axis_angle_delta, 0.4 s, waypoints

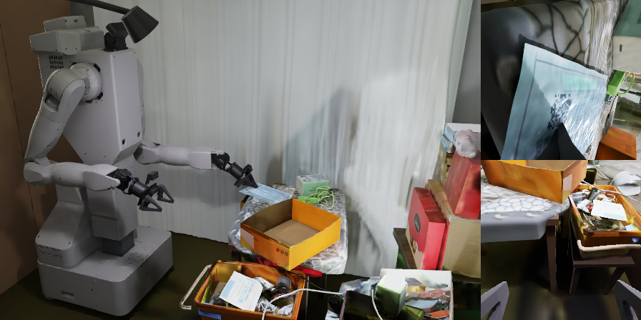R 441 -253 108, 93 -2 -36, -2 -100 2, 89. L 651 238 17, 83 3 -55, 55 2 83, 0. Base. Camera 1272 -1638 875, -33 88 -34, 94 35 0

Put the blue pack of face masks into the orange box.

right gripper: 8.9
left position: -0.3 0.0 0.6
